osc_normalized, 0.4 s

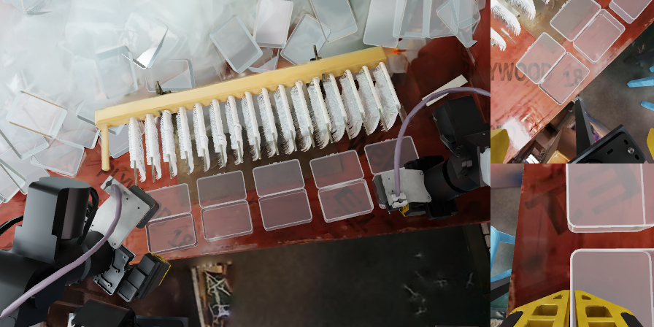R 241 -162 16, -9 48 -87, 97 23 2, 2. L 133 252 191, 34 -24 -91, -58 -81 0, 93. Camera -4 -4 933, 32 12 -94, 4 -99 -12

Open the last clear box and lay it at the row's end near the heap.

[0.002, 0.001, 0.009, 0.003, 0.002, 0.000, 0.34, -0.002, 0.001, -0.010, 0.006, 0.010, 0.001, -0.99]
